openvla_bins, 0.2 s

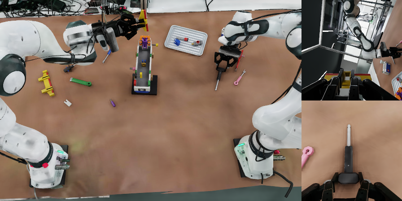R 437 -196 1429, -16 79 60, -95 -29 13, 48. L -41 -357 1064, 97 -22 3, 12 63 77, 20. Camera 1221, 0 -43 -90

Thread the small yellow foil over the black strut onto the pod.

128 126 122 128 128 128 25 124 150 123 142 122 138 1
